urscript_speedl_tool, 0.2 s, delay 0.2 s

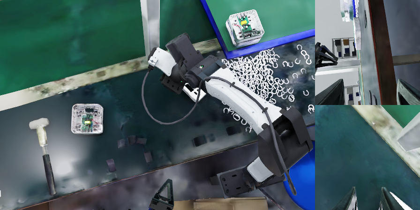R 23 929 331, -44 87 22, 45 0 89, 26. L 33 1025 1, 34 17 93, -7 99 -15, 56. Camera 1047, 0 97 25, 100 0 0

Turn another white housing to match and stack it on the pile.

speedl(in_tool([0.178, -0.162, 0.143, 0.28, 0.07, -0.45]), a=5) # right
rq_move(186) # right
speedl(in_tool([0.000, 0.000, 0.000, 0.00, 0.00, 0.00]), a=5) # left
rq_move(109) # left
